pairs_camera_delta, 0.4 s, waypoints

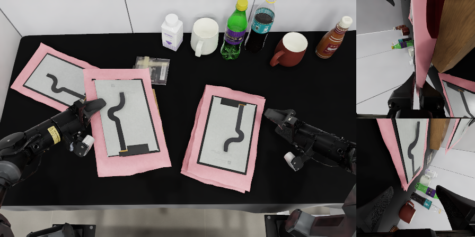R 272 11 823, -64 -37 67, -51 -44 -73, 100. L -202 -34 761, 66 -47 58, -39 45 80, 5. Camera 857, -1 -39 -92

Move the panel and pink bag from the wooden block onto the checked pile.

R: position x=+0 y=+0 z=+0 rotation rx=-0.3 ry=-0.1 rz=-0.1 grip=+1 | L: position x=-71 y=-78 z=-6 rotation rx=+7.4 ry=-7.1 rz=-15.7 grip=-5
